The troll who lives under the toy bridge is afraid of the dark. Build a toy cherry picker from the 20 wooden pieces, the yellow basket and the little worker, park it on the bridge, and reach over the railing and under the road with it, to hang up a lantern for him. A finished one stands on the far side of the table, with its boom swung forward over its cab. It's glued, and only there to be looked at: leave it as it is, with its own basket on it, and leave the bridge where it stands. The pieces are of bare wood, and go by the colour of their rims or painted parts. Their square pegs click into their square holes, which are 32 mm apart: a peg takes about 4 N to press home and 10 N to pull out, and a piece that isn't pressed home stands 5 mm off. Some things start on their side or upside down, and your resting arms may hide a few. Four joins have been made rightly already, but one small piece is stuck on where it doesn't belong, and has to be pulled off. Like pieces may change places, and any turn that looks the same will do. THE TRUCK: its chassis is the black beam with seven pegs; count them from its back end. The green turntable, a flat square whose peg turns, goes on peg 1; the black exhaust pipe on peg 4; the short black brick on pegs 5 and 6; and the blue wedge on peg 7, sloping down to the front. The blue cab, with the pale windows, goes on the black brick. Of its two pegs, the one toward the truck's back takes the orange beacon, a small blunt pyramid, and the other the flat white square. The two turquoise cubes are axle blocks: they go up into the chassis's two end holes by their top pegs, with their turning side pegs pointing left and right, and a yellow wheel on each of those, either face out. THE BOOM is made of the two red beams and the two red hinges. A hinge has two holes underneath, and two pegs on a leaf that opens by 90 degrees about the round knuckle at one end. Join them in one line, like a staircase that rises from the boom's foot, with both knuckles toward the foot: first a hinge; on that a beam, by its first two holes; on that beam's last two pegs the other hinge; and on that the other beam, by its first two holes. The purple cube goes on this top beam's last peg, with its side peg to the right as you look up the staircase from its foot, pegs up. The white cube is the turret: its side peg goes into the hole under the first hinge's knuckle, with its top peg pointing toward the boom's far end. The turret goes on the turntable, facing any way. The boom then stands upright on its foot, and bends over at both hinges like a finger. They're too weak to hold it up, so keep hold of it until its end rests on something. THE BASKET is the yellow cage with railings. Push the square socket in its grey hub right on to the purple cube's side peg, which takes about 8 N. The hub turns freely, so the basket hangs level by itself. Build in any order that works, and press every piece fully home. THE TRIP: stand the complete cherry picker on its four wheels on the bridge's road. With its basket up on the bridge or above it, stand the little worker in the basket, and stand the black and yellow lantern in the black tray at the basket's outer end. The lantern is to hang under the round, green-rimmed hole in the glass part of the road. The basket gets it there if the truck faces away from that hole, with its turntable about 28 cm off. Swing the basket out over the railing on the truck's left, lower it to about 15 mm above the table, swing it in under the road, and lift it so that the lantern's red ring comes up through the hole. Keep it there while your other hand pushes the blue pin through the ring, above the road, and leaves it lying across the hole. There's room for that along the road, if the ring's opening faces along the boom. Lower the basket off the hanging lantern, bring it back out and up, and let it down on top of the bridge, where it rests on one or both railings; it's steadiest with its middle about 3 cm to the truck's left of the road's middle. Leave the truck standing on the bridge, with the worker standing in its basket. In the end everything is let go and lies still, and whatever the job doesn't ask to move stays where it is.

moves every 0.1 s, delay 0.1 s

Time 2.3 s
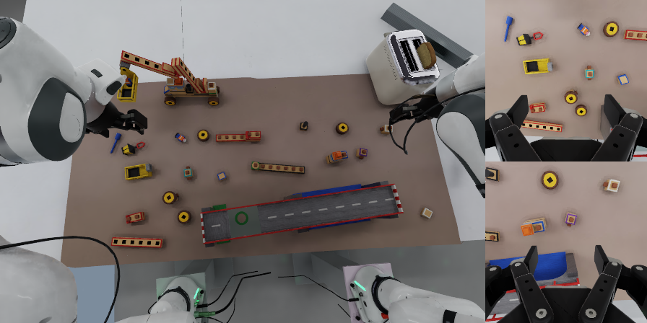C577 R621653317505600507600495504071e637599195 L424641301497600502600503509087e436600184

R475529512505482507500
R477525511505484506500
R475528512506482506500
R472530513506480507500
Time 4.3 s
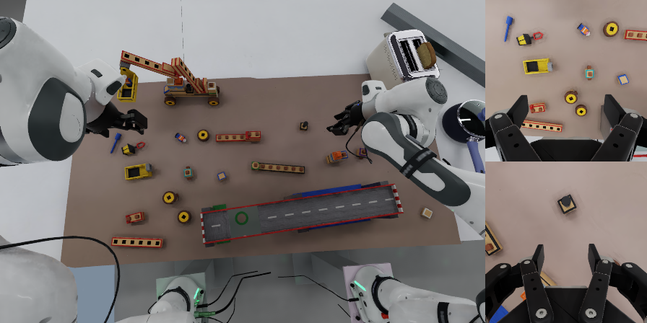C577 R585697333468594515556506583057e634605211 L424641301497600502600503509087e436600184

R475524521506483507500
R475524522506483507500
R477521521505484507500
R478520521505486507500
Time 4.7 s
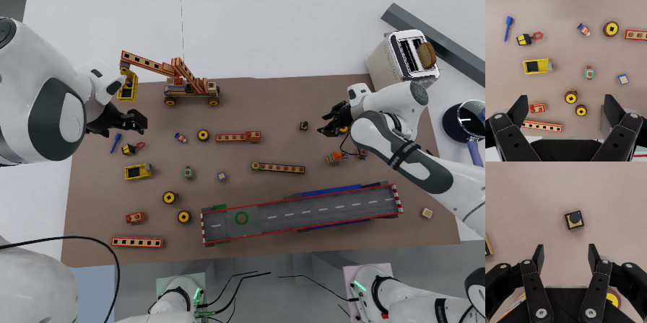C577 R578706335462592513540504592057e633609218 L424641301497600502600503509087e436600184

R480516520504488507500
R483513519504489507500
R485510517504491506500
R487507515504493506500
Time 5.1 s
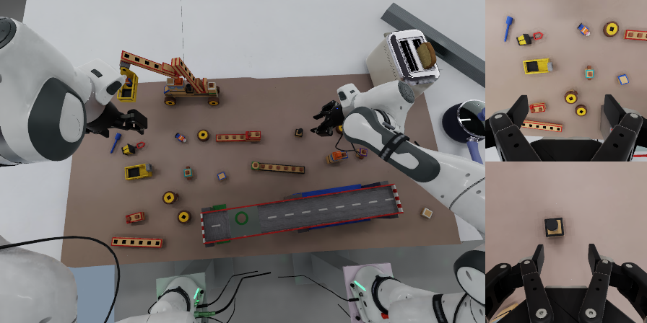C577 R574712338458590510529503596057e633613224 L424641301497600502600503509087e436600184

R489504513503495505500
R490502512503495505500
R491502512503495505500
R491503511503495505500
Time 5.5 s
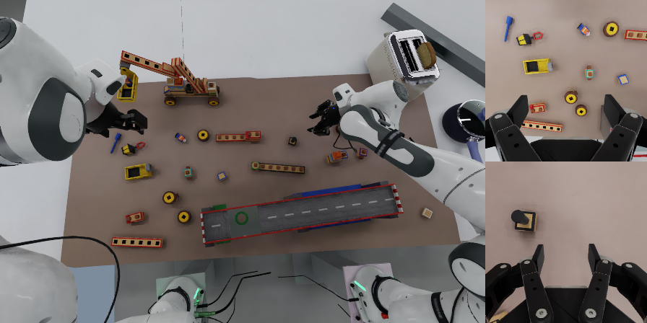C577 R571715340455589509522501598057e633616227 L424641301497600502600503509087e436600184

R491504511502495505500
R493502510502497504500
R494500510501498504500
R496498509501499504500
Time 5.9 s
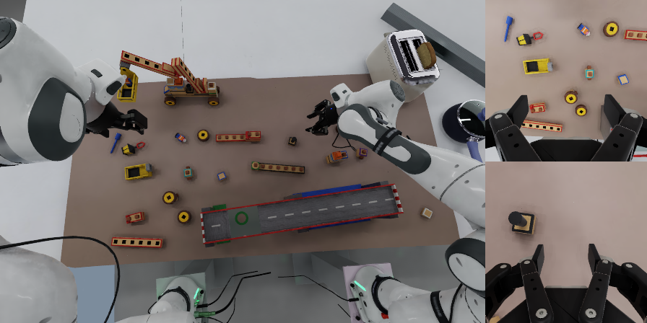C577 R569717341454588508517500598057e633618229 L424641301497600502600503509087e436600184

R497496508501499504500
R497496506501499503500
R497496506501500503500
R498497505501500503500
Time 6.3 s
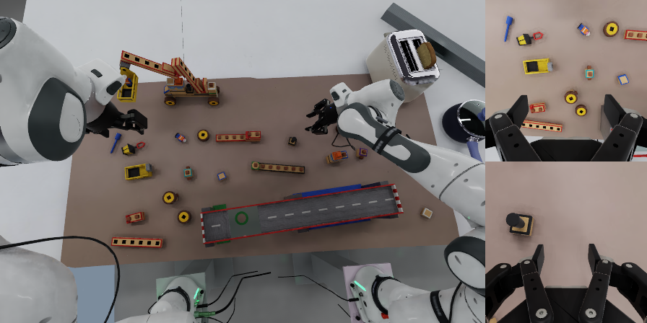C577 R569716342453588508517500599057e633618230 L424641301497600502600503509087e436600184

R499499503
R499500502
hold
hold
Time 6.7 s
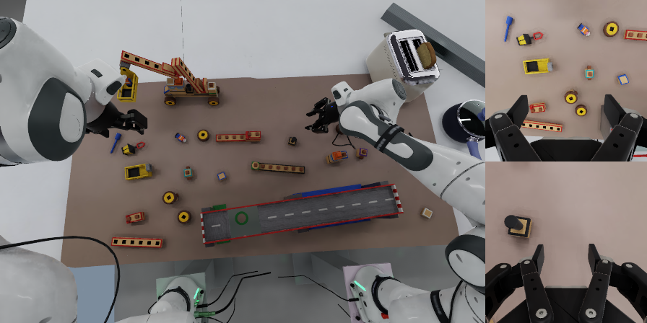C577 R569716343451587508517500599057e634619230 L424641301497600502600503509087e436600184

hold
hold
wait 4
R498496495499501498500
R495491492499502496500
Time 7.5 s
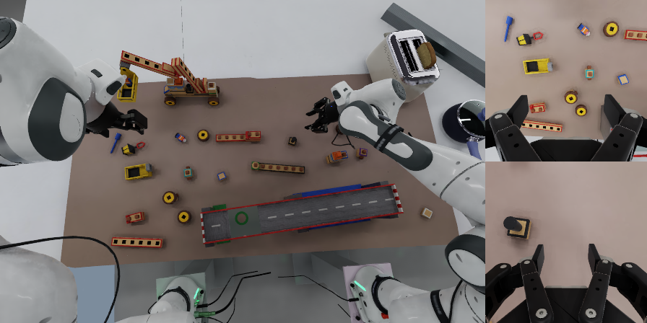C577 R568716343450586509517500599057e634619230 L424641301497600502600503509087e436600184

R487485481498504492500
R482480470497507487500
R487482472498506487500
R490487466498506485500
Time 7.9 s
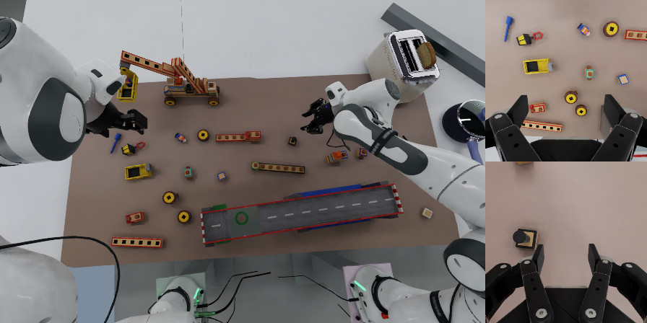C577 R562713340454588509520501598057e632618229 L424641301497600502600503509087e436600184

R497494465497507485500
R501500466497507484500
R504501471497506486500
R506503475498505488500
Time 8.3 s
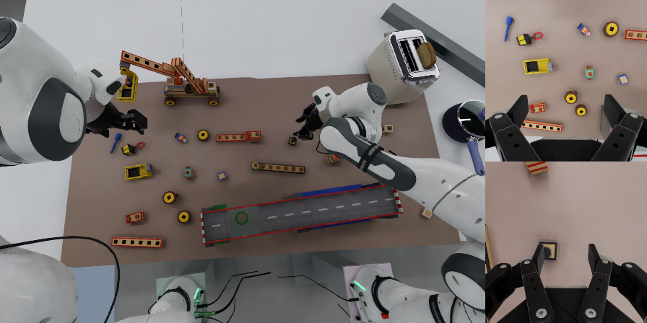C577 R555711333463592509525501597057e627615224 L424641301497600502600503509087e436600184

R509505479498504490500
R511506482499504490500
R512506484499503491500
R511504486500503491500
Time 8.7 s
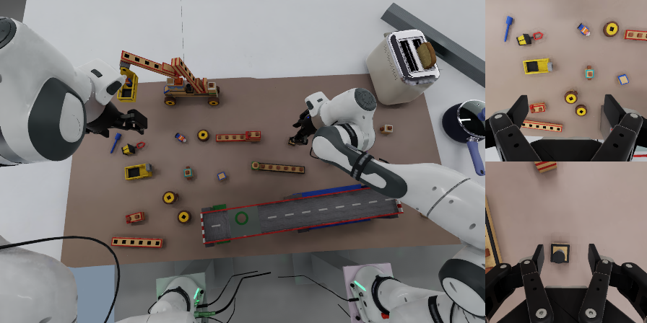C577 R553713329468595508528501596057e625614223 L424641301497600502600503509087e436600184

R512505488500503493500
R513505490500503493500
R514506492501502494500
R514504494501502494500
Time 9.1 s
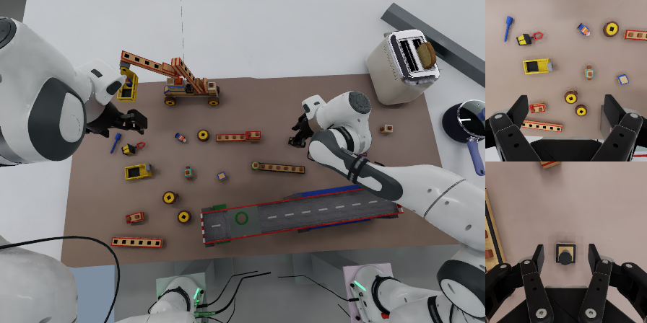C577 R552715327470595507529502596057e624614223 L424641301497600502600503509087e436600184

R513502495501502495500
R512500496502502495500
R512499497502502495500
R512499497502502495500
